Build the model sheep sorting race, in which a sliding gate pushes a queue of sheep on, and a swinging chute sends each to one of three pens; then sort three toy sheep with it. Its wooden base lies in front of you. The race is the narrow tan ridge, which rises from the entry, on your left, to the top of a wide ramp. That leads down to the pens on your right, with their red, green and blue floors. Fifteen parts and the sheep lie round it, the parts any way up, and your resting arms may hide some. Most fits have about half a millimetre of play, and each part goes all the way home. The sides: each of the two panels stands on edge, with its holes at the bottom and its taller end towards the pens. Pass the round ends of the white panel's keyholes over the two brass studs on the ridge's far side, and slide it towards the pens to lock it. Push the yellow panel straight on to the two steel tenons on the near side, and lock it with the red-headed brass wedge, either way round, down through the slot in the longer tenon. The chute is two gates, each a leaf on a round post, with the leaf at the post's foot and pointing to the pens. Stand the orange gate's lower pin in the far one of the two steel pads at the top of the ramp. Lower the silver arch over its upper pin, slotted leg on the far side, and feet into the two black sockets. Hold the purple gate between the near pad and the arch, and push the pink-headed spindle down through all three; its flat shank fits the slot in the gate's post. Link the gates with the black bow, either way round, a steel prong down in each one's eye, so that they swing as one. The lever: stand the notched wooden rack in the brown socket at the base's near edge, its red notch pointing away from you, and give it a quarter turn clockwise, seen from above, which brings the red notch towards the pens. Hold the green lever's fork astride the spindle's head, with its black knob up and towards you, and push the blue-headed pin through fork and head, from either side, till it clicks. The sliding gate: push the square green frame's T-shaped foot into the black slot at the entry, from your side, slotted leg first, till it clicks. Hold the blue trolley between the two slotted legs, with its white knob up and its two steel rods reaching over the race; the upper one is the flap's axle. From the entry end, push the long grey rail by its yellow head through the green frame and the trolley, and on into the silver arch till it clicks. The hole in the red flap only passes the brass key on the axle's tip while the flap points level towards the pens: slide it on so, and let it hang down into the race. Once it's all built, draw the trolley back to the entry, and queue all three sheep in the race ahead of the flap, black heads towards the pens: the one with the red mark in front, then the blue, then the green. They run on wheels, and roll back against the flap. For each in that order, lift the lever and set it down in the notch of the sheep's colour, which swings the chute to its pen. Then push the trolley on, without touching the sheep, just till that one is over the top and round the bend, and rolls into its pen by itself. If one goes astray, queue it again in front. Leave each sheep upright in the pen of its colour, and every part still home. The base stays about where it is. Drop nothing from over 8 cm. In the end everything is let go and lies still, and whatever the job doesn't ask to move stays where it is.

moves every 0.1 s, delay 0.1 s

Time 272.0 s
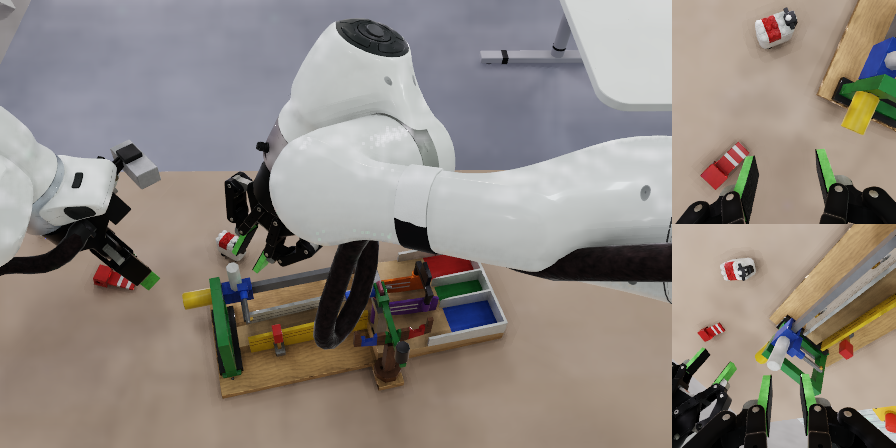C551 R472667363462592498583534456030e585589285 L426690375524597505577484438061e396582263

R509491488521463496500 L471514526478472522519
R509491486520462496500 L473513525479474521513
R508492486519462495500 L481507515484480515500
R509492488519462495500 L488502508488486510500
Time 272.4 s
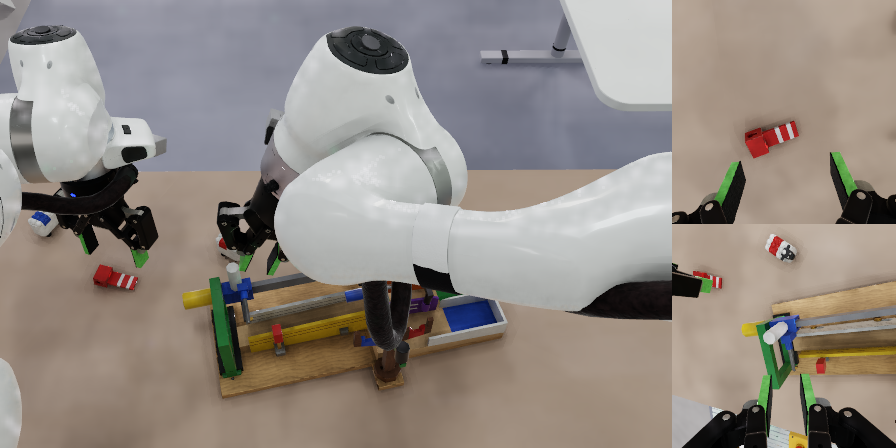C551 R475664358467594506593532520030e588585279 L417697384496598479597499474080e427588282

R508493487520462494500 L494497502495493503500
R508492485519462494500 L495497501
R509492486518462493500 L497500499
R509493486518462493500 L497500499
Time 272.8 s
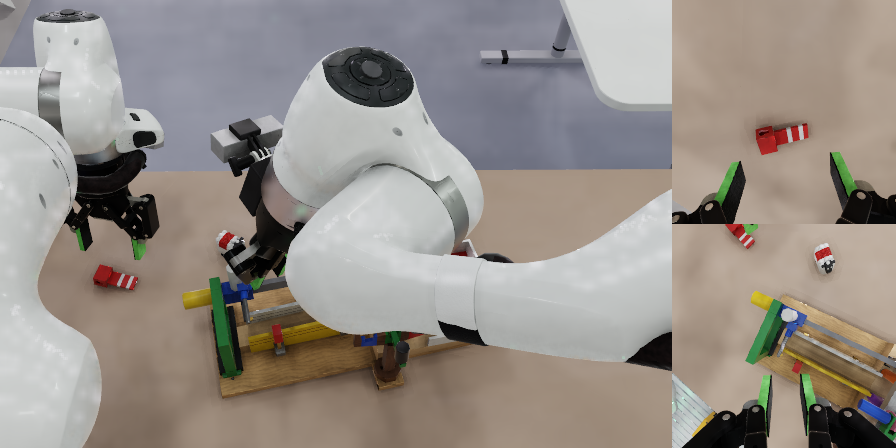C551 R477660352470594514565509575030e592582272 L416696385495597475598500480080e433593288

R508494486518462492500 L497499499
R508494485518462491500 L497499499
R508493486517462491500 L496499499
R508493486517462491500 L496500499
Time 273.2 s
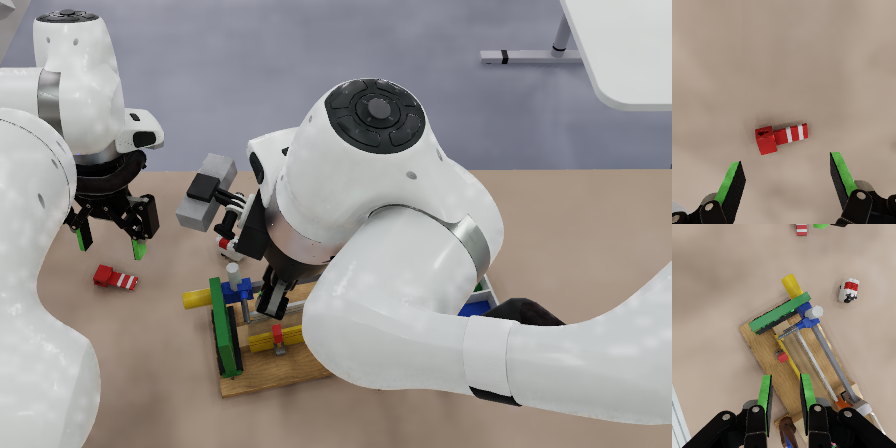C551 R480658346472593523511480597030e595579264 L416696385495597475598500480080e433593288

R508494485517462490500 L496500499
R507494485517463489500 L496500499
R507494486516463488500 L496499499
R507494487516462488500 L497499499
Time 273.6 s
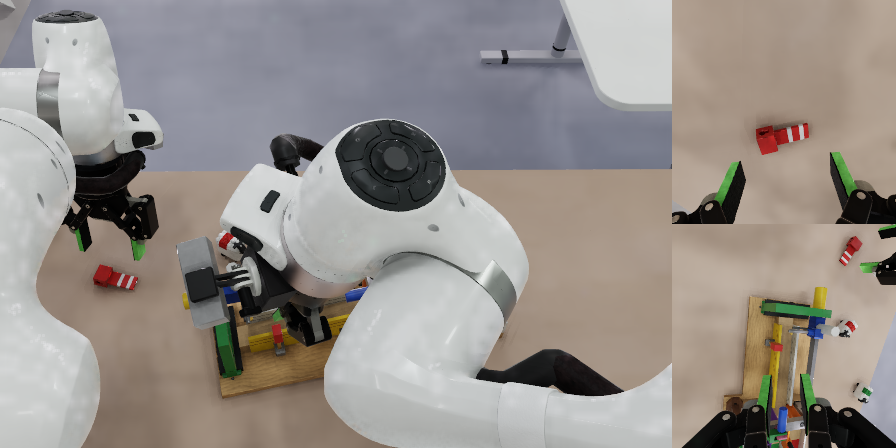C551 R482655340472591530453460578030e599578256 L416696385495597475598500480080e433593288

R507494486516462488500
R507494486517463488500
R507495487517463487500
R507495488516463487500
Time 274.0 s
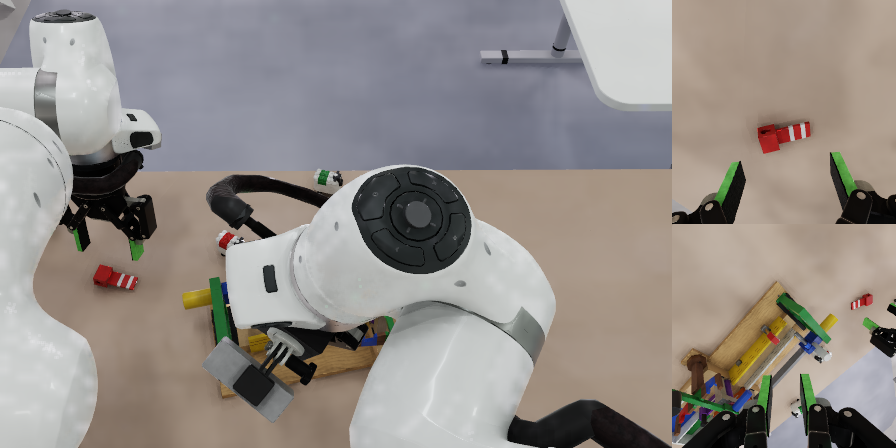C551 R484653334471589536412460527030e603577250 L415696385495597475598500480080e433592288

R506495489516463486500
R506495489517463486500
R505497490516465486500
R505497492516466486500
